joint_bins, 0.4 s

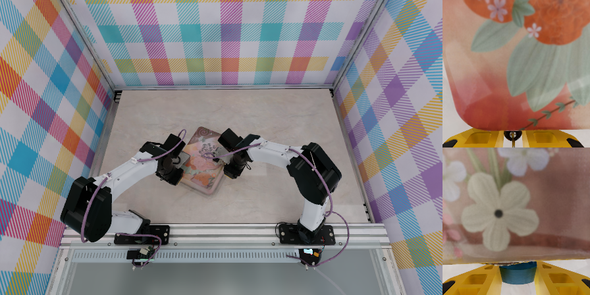R joints 47 104 67 -41 -5 -14, 247 -33 52, 8 21 -97, 87 -49 -3, 24. L joints -28 77 46 -51 -2 2, 207 198 72, 12 -3 -99, -51 -86 -4, 13. Camera -167 -3 959, 50 1 -87, 0 -100 -1

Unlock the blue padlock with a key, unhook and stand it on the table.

136 128 128 128 142 182 35 148 164 161 128 137 180 0
